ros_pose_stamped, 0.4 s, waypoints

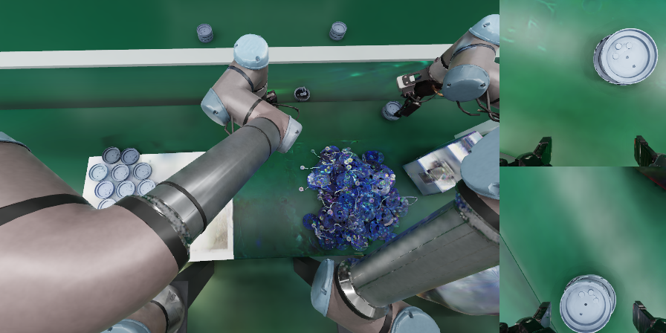R 646 -540 62, 0 0 -100, -86 51 0, 87. L 619 -2 66, 9 -7 -99, -29 95 -9, 87. Camera 233 38 723, 28 -2 -96, -3 -100 1
right_pose: {position: {x: 0.6457, y: -0.5401, z: 0.0621}, orientation: {x: 0.496, y: -0.868, z: 0.001, w: 0.000}}
right_gripper: {position: 0.0875}
left_pose: {position: {x: 0.6191, y: -0.0025, z: 0.0657}, orientation: {x: -0.148, y: 0.987, z: -0.040, w: 0.040}}
left_gripper: {position: 0.0871}

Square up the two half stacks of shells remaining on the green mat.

right_pose: {position: {x: 0.6457, y: -0.5394, z: 0.0611}, orientation: {x: 0.496, y: -0.868, z: 0.000, w: 0.001}}
left_pose: {position: {x: 0.5170, y: 0.0049, z: 0.0609}, orientation: {x: -0.204, y: 0.979, z: 0.000, w: 0.001}}
left_gripper: {position: 0.0876}
